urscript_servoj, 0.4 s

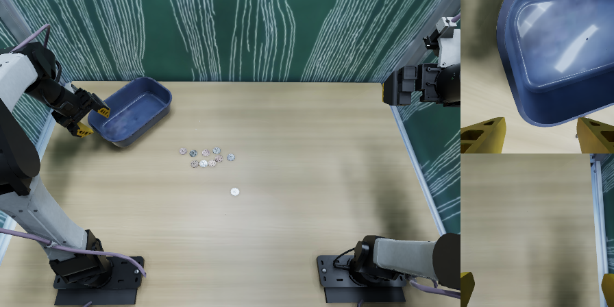R joints -14 76 99 -82 -6 -10, 277 -359 324, 52 -1 -86, -2 -100 0, 94. L joints 17 109 89 -67 19 -25, 367 364 114, 14 -30 -95, 64 -71 31, 53. Camera -84 6 723, 50 -1 -87, -1 -100 1
servoj([-0.2360, 1.3278, 1.7241, -1.4380, -0.0998, -0.1819]) # right
rq_move(0) # right
servoj([0.2900, 1.9008, 1.5490, -1.1749, 0.3371, -0.4297]) # left
rq_move(112) # left

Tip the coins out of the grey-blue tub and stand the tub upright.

servoj([-0.0637, 1.3878, 1.0166, -0.8928, 0.2077, -0.3834]) # left
rq_move(24) # left
